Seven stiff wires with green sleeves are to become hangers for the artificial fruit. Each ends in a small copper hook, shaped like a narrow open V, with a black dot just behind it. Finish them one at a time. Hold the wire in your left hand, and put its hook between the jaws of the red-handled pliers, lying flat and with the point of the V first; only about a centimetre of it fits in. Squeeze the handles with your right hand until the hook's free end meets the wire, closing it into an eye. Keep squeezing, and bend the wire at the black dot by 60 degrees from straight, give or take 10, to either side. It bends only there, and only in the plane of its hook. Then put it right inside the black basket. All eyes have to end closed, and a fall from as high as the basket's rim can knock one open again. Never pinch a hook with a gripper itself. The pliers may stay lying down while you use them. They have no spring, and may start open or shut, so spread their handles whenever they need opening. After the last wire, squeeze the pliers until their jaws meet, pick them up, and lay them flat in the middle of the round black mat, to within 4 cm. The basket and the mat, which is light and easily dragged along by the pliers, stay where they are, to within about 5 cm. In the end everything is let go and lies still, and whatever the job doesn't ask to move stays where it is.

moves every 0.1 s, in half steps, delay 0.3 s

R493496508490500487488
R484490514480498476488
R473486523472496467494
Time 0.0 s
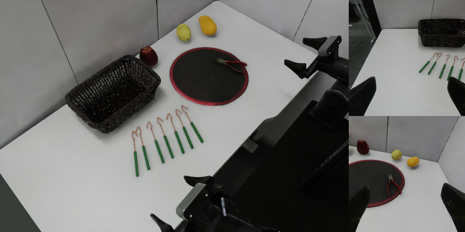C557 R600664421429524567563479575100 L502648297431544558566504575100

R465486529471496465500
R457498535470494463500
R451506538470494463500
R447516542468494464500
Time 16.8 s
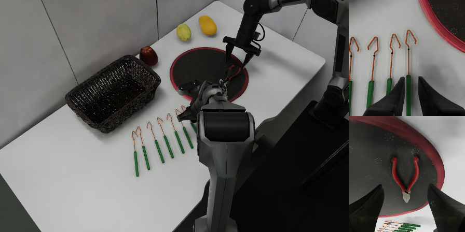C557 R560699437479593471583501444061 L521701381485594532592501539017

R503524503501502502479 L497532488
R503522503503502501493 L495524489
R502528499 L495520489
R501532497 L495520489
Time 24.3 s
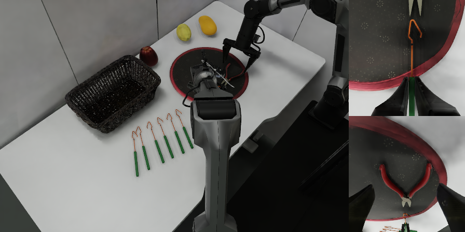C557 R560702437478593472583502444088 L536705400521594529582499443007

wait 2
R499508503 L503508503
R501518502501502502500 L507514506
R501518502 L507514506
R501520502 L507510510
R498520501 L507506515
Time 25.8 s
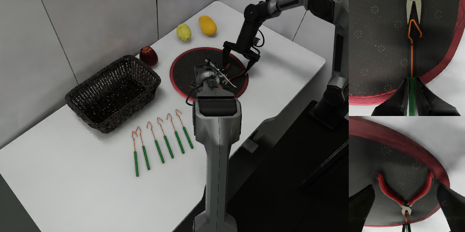C557 R560706438478594473582503443088 L539708403521594528582499443007

R499510498
R499510498
R498508496
R499508498
R499506498
R499504498
hold
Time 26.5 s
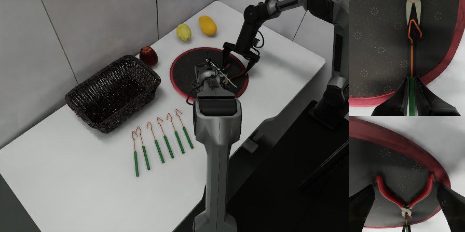C557 R560707438478594473582503443088 L539708403521594528582499443007

hold
hold
R500500500499500498460
R500500500499500498460
R500500500500502500474
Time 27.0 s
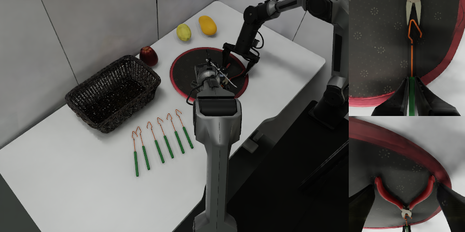C557 R560708438477593472582503443088 L539708403521594528582499443007

R498500501500500500486
R497500499500500500486
R497500499500500500486
L504500498500492500494
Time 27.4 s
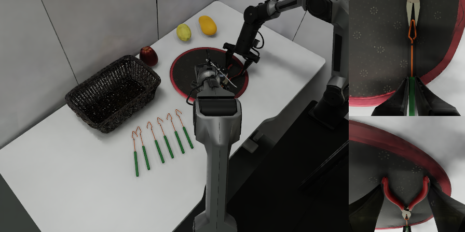C557 R561708438478593472582503443062 L539708403521594528582499443007

L505500497500482500494
L513500494502468499494
L516500492502456499494
L520500491502450499494
L521500493502448499494
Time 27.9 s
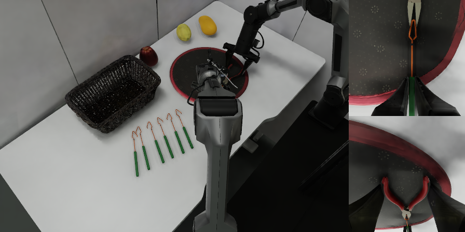C557 R561708438478593472582503443062 L539708403519594528585499447007

L522500494502450499494
L520500495503450501494
L521500497503450501494
L522500499503450501494
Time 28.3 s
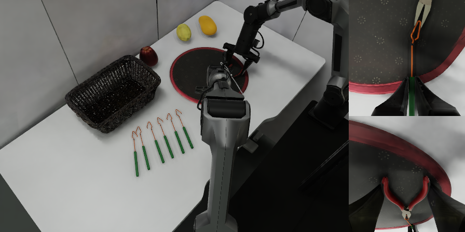C557 R561708438478593472582503443062 L543708402511594532596499471007

L520500500501450502494
L519498502500450500494
L512498501500466500494
L510500502501470502494
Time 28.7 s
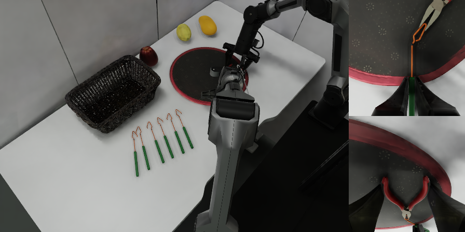C557 R560708438477593472582503443062 L546708401500594534600500499007

L511500504501470502494
L511498504501470502494
L511498504501468502494
L511500506501466502494
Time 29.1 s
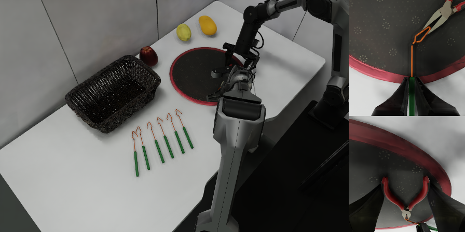C557 R560708438478593472582503443062 L549708402493594533598500520007

L511500506501470502494
L506500504501482502494
L501500502499492503494
hold
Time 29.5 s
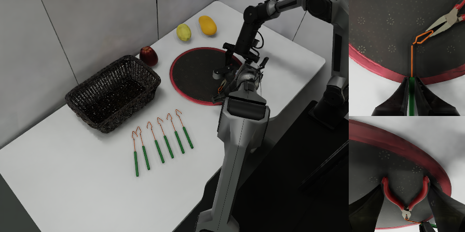C557 R560708438478593472582503443062 L551708402486594531593501538007

hold
hold
hold
R502500499500500500514 L497500499
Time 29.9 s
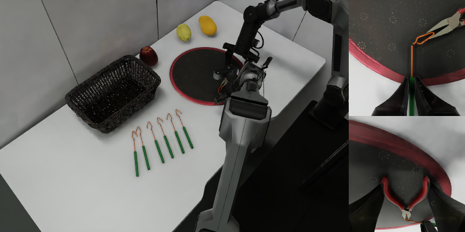C557 R560708438478593472582503443062 L552708403484594530590501544007

R500500500500500500513 L497500499
R500500500500500500509 L492488488
R500500500 L486478480
R501480502 L481454473
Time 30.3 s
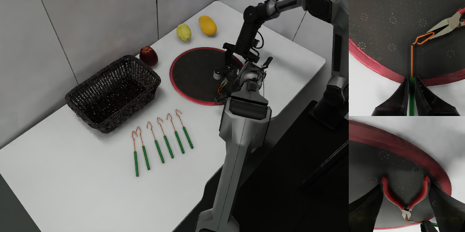C557 R560708438478593472582503442069 L551708403484594531590501544007

R501460502 L479432474
R500456500 L470420478
R499460503 L461420478499500498494
R499474503 L446432479499502498494
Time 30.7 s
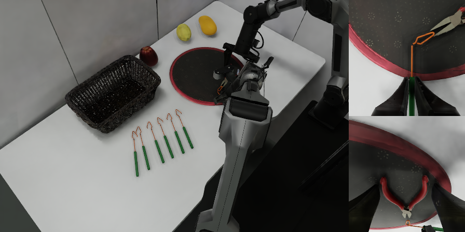C557 R560708438478593472581502442073 L550704401483594531590502543007

R502482504 L434444480498506496494
R502486504503496501460 L424456482499506498494
R500488504503496501460 L421462486499508498494
R500498504504496500460 L420466488501508497494
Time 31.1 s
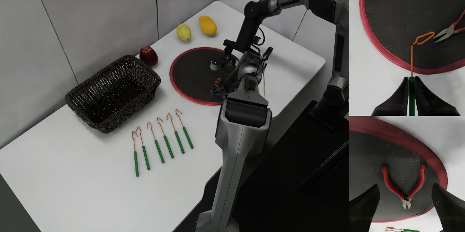C557 R560704437477593471581501441073 L546693399483593532591502541007

R501510506504498500478 L421468490501510497494
R500518504503498501490 L419472491503510497494
R500524504 L418474494503510497494
R503526501 L419476496505512496494
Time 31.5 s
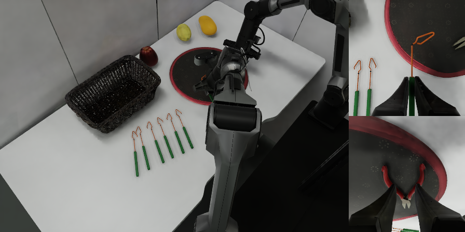C557 R560703437478593471581501442023 L531686397484593532593503536007

R504524500 L420478497505512497494
R504518498 L420478497505512497494
R502516499 L420480497507510497494
R502512499 L420480497507510497494
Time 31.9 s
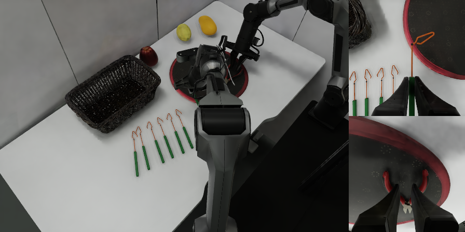C557 R560706438478593472582502442017 L517682396487594533595503531007

R502508499 L419478500509510496494
R502504499 L418478503510512498494
R502504499 L417476505510512498494
R502504499500500500532 L415480506511512499494
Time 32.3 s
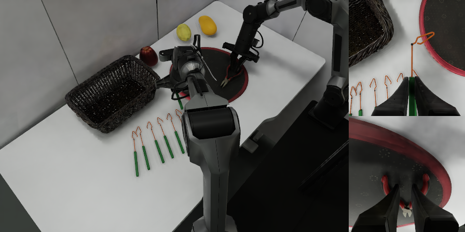C557 R560708438478593472582502442017 L504681394489594534597502524007

R503502501500500500532 L416486504508510498494
R501500502500500500518 L416492499507510497494
R501500502500500500506 L416494499507510497494
R500500500500500500506 L417494496505512497494
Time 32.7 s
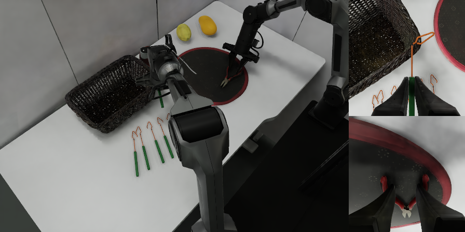C557 R560708438478593472582502443037 L490678395492592538599502517007

R500500500500500500506 L418496498505512497494
R500500500500500500506 L421496497505510497494
R500500500500500500506 L424496498506510495494
R500500500500500500486 L430496497506508495494
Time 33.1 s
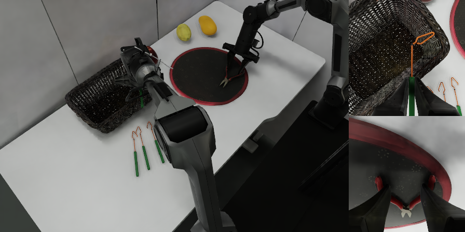C557 R560708438478593472582502443043 L476677395494591541599501511007

R500500500500500500486 L437496498505508496494
R500500500500500500490 L460498499505506496494
R500486500 L466496498505504496494
R500476500 L471496500505504496494
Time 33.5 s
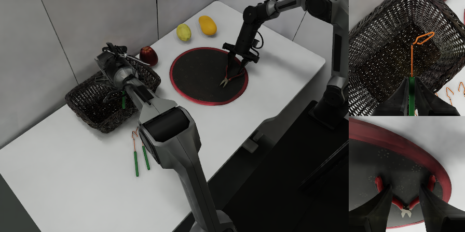C557 R560708438478593472582502443035 L463677394497590543600501505007

R500472500 L473496499505504497494
R501468502 L475496498
R499470503 L478496499
R498472505 L480496500
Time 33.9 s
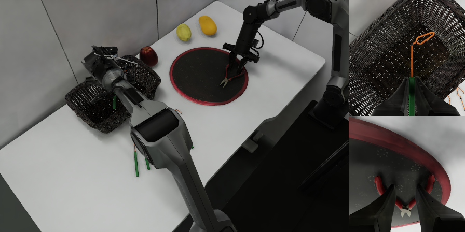C557 R560708437478593472582502443029 L458677394499590543600500502007

R498474505 L483496501505502496494
R498480505 L484496499505502496494
R498484505 L482496499
R499486507 L485496500
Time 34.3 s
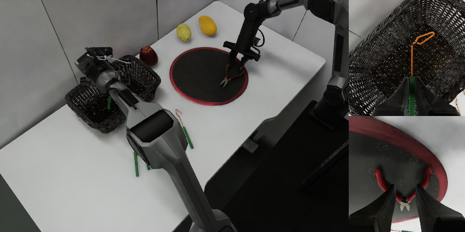C557 R560705437478593471582501443029 L454677394499590544600501500007

R499486507 L491496500
R501486506 L496496500
R500488504 L498494501
R499492503 L498494501
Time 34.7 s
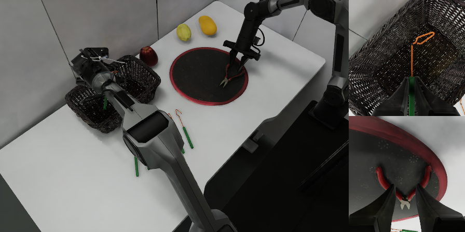C557 R560704437478593471582502442029 L451677394500590544600500499007

L500496500
L500496500
hold
hold
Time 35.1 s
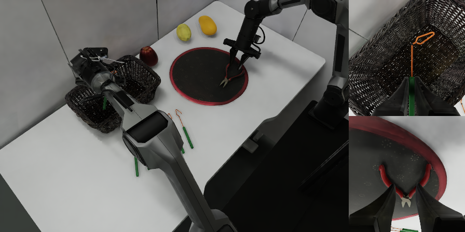C557 R560703437478593472582502443029 L451677394500590544600500499007

hold
hold
hold
hold
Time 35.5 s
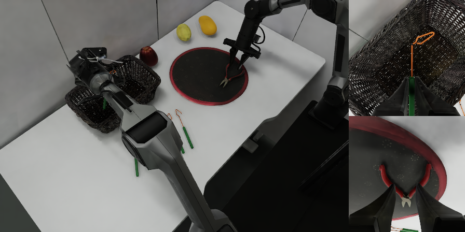C557 R560702438478593472582502442029 L451677394501589546600499499007

L498496501
L498496501
L498496501
L488512508501496502494
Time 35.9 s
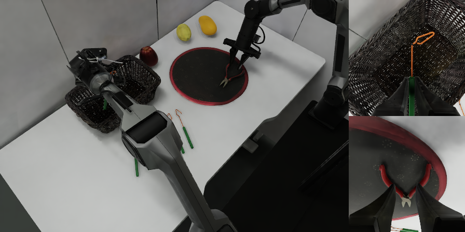C557 R560702438478593472582502442029 L451677394502589545600498499007

L477528513501492502494
R500500500500500500540 L472550515498490501494
R502500499500500500540 L471570513493488499494
R500500500500500500540 L477578508487492500494
R500500500500500500525 L486576502485494500494
R502502499500500500512 L491570500485498500494
L497562499487498500494
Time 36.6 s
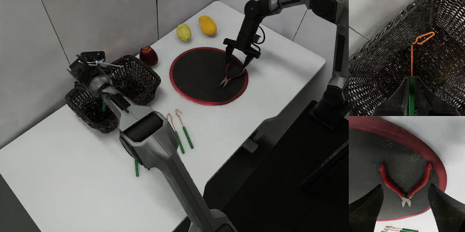C557 R560702438478593472582502442063 L448683396500589545600498503007

L501544502491500500494
L503538503494500501494
L502534504
L501532502495500503494
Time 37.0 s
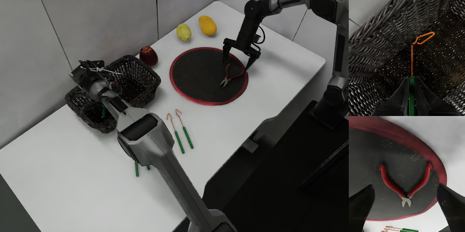C557 R560702438478593472582502442087 L446694395500592538600498505007

L503536501494500501494
L504536498493500499494
L504534500
L503526501
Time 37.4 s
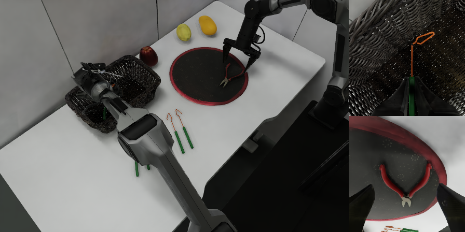C557 R560702438478593472582502442087 L446698396499593537600499505007

L501526502
L503528501
L504528500
L504524498
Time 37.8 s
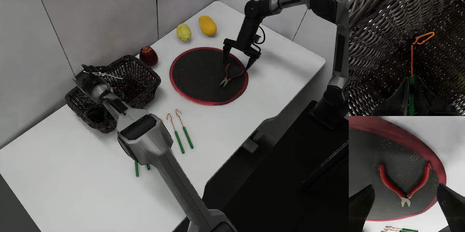C557 R560702437478593472582502442087 L446701395500593536600498505007

L504518500
L504516500
L504516500
L504514500
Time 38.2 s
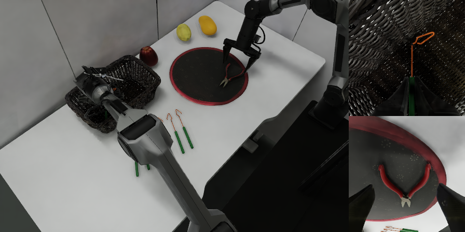C557 R560702437478593472582502442087 L445702395500593536600498506007

L504512498
L502508499
hold
hold
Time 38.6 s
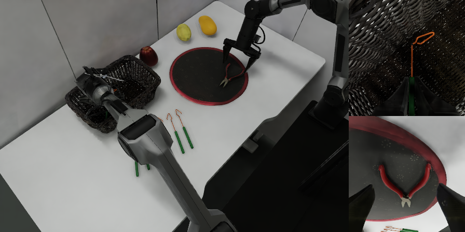C557 R560702437478593472582502442087 L446704395500593535600498505007

hold
hold
hold
R498508501 L500498500500500500514
